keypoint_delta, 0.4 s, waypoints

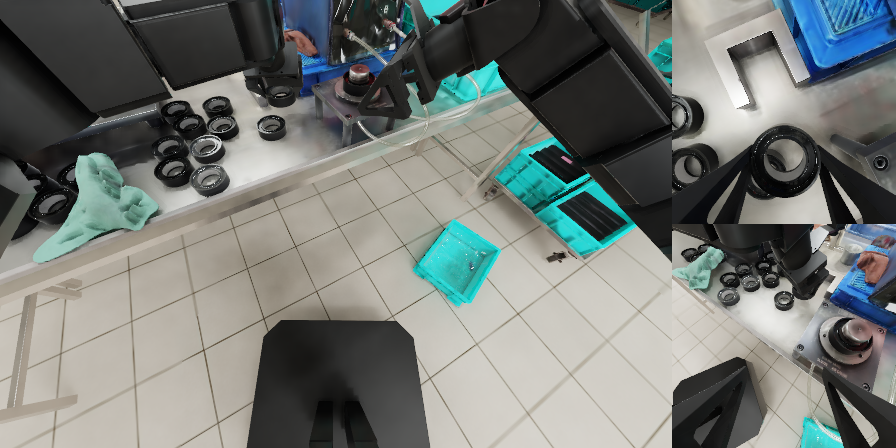R 66 191 348, -67 67 32, 43 0 90, 85. L -122 276 500, -3 91 42, 100 -1 9, 66. Base. Camera 343, 1 87 49, 100 -2 0

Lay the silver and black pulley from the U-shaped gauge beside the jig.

R500500500498500496502501504 L531495405515498482539498522
